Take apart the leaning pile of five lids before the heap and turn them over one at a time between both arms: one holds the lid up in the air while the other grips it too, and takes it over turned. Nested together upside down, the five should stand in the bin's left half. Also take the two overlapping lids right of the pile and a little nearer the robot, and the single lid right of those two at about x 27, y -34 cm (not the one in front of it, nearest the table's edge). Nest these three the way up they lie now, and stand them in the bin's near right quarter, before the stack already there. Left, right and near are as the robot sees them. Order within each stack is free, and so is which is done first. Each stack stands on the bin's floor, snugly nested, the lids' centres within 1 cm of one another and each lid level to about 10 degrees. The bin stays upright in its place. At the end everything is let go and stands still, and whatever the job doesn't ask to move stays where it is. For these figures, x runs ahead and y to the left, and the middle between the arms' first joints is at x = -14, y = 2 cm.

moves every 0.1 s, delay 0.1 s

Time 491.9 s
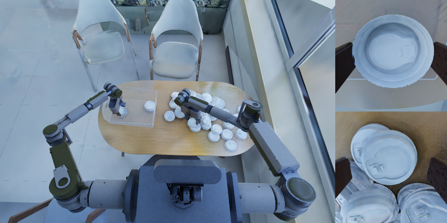C564 R538811378520596483426526562086 L410809400500600500489500401080

R502505500 L500503500
R501505500 L500503500
R501505499501500500500 L500503500
R501504499 L500503500
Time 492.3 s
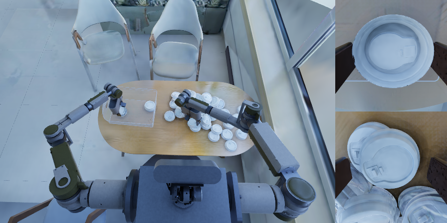C564 R539813378520597484426526563086 L410810400500600500489500401080

R501503499 L500502500
R501503500501500501500 L500502500
R501503500 L500502500
R502503499 L500502500
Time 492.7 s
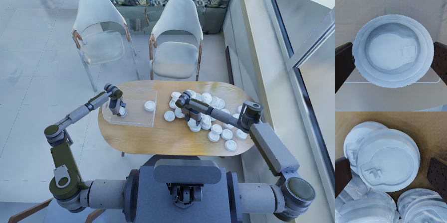C564 R539814378519597485426525563086 L410811400500600500489500401080

R501503499 L500502500
R500503500
R500502500 L500502500
R501502499 L500502500
